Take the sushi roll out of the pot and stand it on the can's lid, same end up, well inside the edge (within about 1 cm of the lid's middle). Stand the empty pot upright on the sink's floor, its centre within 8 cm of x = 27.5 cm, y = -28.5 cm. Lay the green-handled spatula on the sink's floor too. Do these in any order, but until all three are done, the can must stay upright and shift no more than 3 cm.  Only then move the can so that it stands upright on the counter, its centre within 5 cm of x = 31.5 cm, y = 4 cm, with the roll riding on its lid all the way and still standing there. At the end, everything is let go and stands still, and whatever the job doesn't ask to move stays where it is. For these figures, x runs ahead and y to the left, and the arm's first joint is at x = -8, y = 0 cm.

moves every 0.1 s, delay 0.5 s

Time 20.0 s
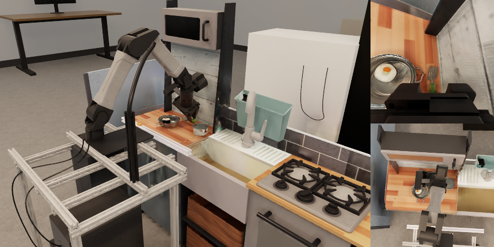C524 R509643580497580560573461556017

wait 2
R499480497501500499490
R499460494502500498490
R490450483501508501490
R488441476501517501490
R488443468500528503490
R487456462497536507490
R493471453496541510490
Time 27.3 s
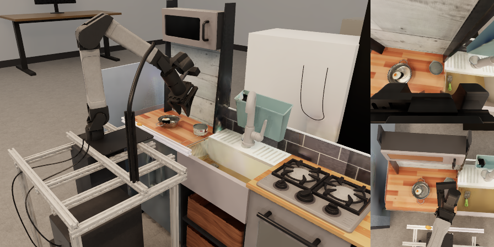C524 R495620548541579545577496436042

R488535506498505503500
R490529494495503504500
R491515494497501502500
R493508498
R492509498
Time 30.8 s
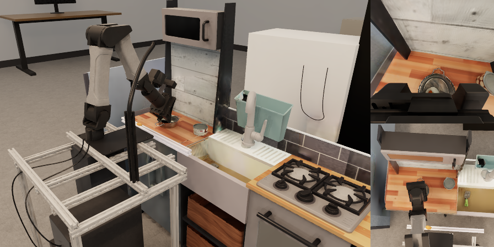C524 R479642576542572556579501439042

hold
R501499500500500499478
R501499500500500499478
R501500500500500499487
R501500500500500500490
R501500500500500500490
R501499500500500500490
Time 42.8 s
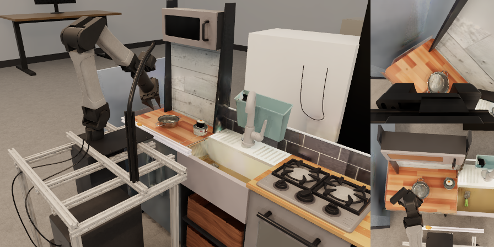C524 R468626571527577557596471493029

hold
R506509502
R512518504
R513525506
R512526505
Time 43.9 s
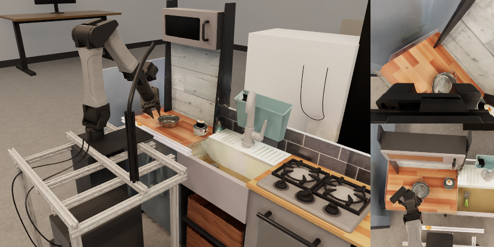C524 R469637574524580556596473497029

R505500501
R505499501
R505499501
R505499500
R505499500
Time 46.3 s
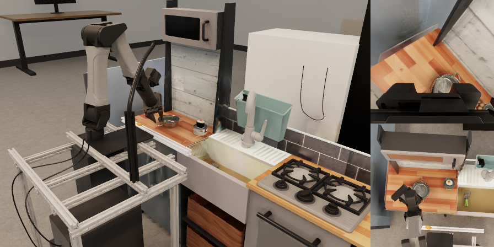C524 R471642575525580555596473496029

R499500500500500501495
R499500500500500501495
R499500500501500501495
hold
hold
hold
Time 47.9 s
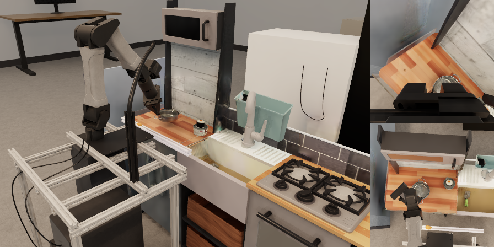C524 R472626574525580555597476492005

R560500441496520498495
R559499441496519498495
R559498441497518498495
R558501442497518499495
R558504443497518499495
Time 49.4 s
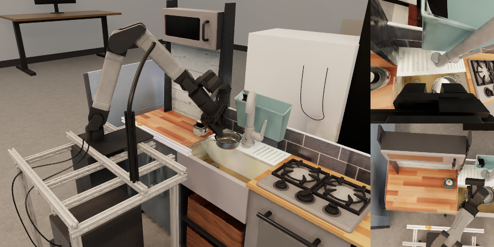C524 R534638516560578518558473424005

R492525498498498502495
R492522498498498502495
R490519498497498503495
R490515498497498503495
R493509498498498502495
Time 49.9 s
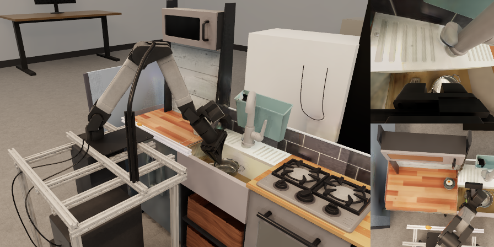C524 R533662514557580517559474424005

R494507498498498501495
R494507498498498501495
R493507498497498502495
R492508498498498502495
R493507498
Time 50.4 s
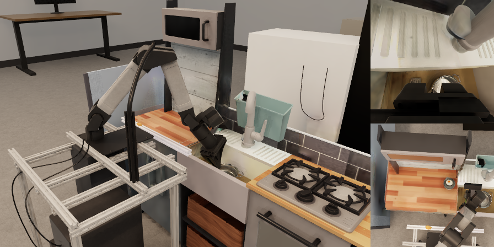C524 R533665514557580517559474424005

R494505499
R498502499
hold
hold
R499500500500501500525
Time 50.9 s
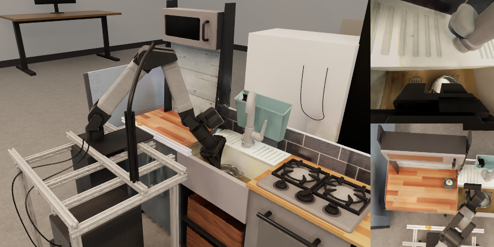C524 R532667513556581517561474425005

R499500500500501500525
R499500500500501501521
hold
hold
hold
hold
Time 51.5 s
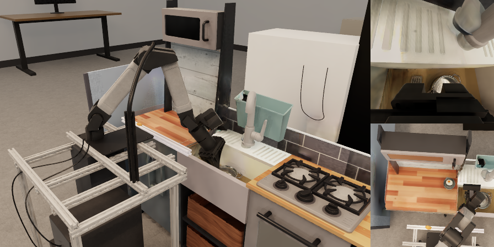C524 R531667513556581517561474426030

R502499500
R503498501
R503498501
R503498501
R504498501
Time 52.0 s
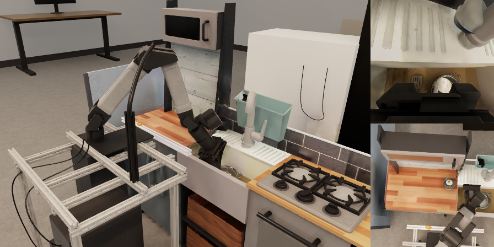C524 R531667513555582517562474426029

R504498501
R504498501
R503498501
hold
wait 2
R502481501500499498500
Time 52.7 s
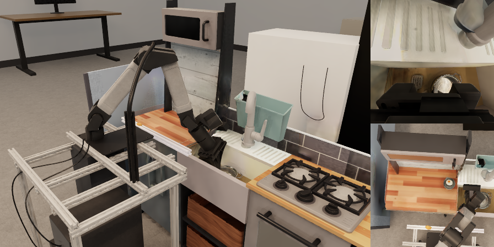C524 R531667513555582517561474425029

R505463501500499496500
R511433502500499494500
R520407504501500489500
R519399504502500488500
R515401504502501489500
R498415509507506492500
R487426513512511493500
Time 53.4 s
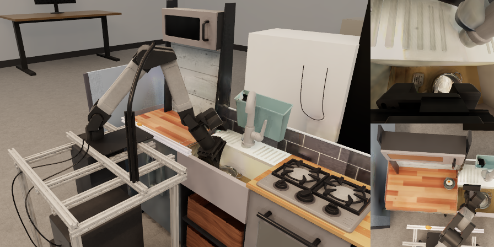C524 R529662513552584517562477425029

R477440530517515492540
R470452547519517492540
R460474561520517494531
R455490564520518497509
R454501560518519499500
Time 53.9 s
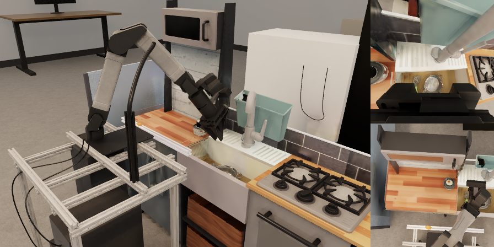C524 R531628514560578518556475421029

R457503555517520498500
R468514538513518499500
R478527521509516500500
R487524504504512501500
R490522495500508503500
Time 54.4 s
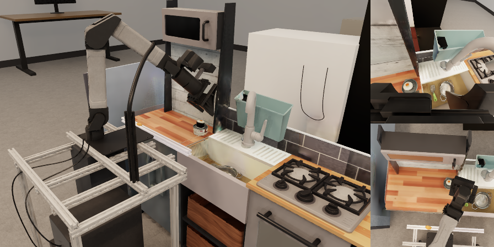C524 R519616539570567524541489409073

R491515494499504503500
R492510496
R491510497
R491510497
R493508498
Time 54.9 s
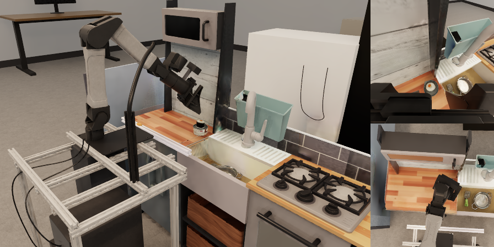C524 R512620551576562520526500403073

R496503500
hold
hold
hold
hold
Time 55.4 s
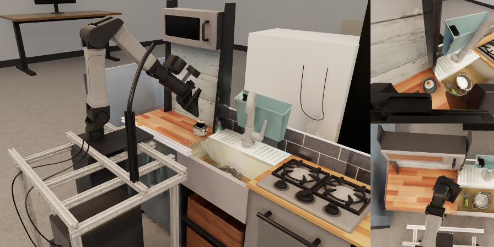C524 R511622550575564518524499403073

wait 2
R504509502
R507519505
R508533506
R507542504498500503500
R505539504498500503500
R505533503498500503500
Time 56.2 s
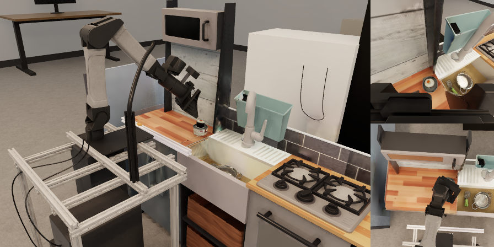C524 R511622551576563519524500403073

R504526502
R504521502
R504518503
R505517503
R503513502
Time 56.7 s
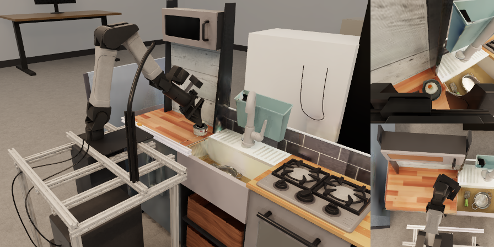C524 R515635553576563519524500403073

R502507501
R503502502
R503501502
R503501502
R503501502
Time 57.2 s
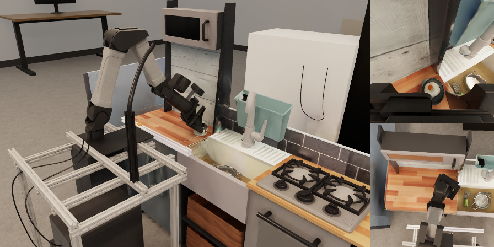C524 R515642554575564518524499403073

R503501502
R503499502
R504497502
R504496502
R504497502
R503498502
hold
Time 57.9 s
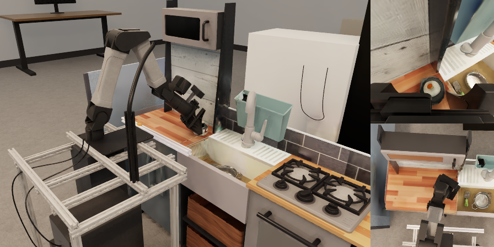C524 R515644554574565518524499403073

hold
hold
hold
R500500500500500500479
R500500500500500500479
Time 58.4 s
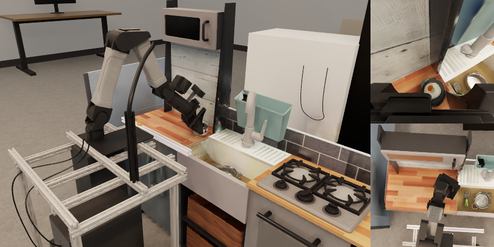C524 R516643554575564518524499403073

R500500500500500500491
R500500500500500500493
R500500500500500500493
R500500499500500500493
hold
hold
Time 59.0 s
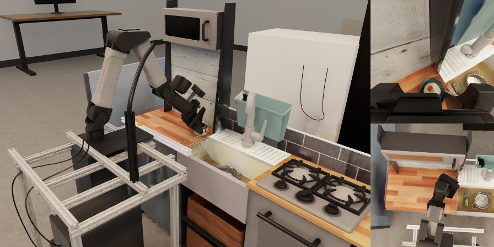C524 R516643554575564518524499403060

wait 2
R499484501501500499490
R499467504502499497490
R483471510501499498490
R470476518501498498504
R459487524
R453498521500499501500
R456500518
R458497518
R463495522501502498500
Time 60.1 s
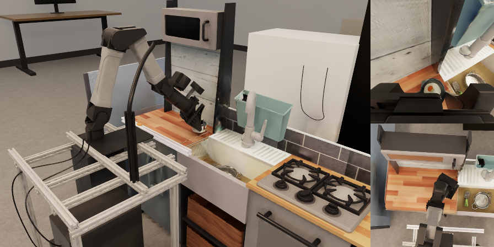C524 R513637558575563520526499404059

R466495526502502498500
R471507513500503499500
R478518501499504500500
R491517498499504499500
R498514497499503499500
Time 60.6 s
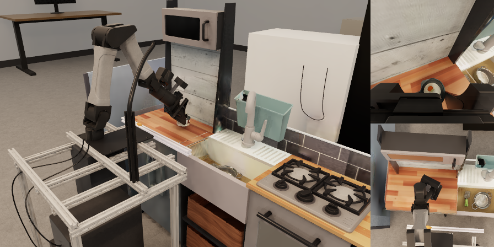C524 R495638571572565523532498405059

R499508496
R498505496
R497504495
R497503495
R497503495
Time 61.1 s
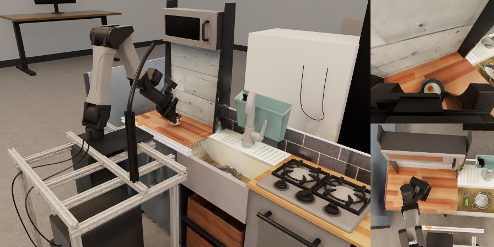C524 R488642577574563524531499405059

R497503496
R497503496
R497503496
R497504496
R498502497
R499501499
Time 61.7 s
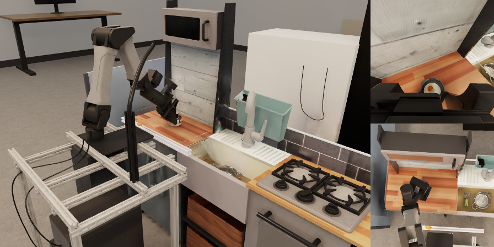C524 R488642577574563523530499405059

hold
hold
R499500500500500500516
R500500500500500500516
R500500500501500500511
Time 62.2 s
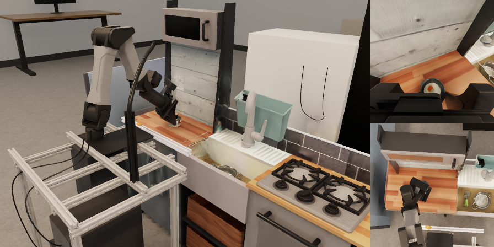C524 R488643576574563522530498405059

hold
hold
hold
hold
R501479505503500499500
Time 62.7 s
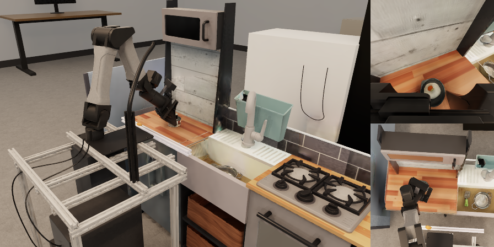C524 R488643576574563522530499405075

R502459511506500497500
R499445511507500497500
R496435514509500495500
R488433510508500495500
R482432506507501496500
R481449500504501497500
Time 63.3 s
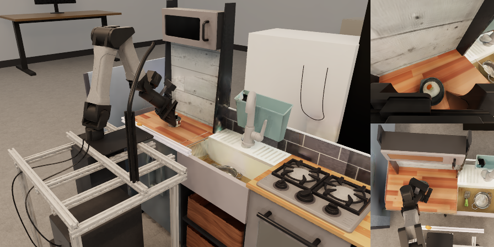C524 R486642574573565520530497405074

R483464498503502498500
R491478500503502498500
R498483504504502498500
R503484506505501497500
R503484506504501498500
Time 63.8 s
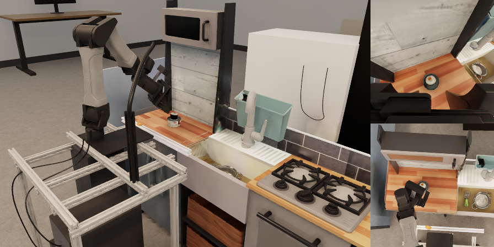C524 R478623572573565522531497405074

R503484506504500498500
R503484506504500498500
R503485507504500498500
R503489506503500498500
R501495503
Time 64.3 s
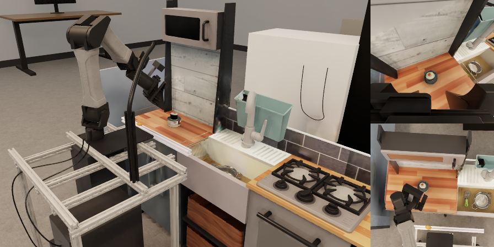C524 R475622571573565520530496405074

R500499501
hold
hold
hold
hold
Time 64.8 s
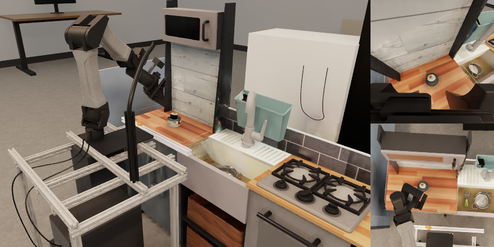C524 R476618572574563522529499404074

hold
hold
hold
hold
hold
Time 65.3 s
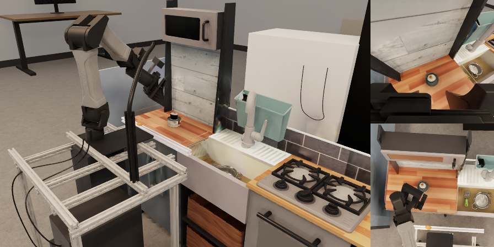C524 R476618572574563522530499404074

hold
hold
hold
hold
hold
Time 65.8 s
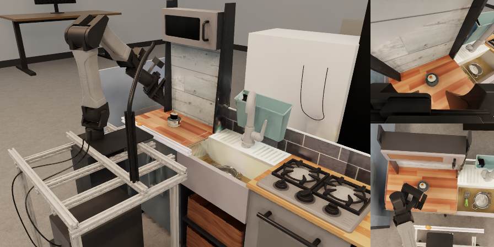C524 R476618572574563522530499404074

done
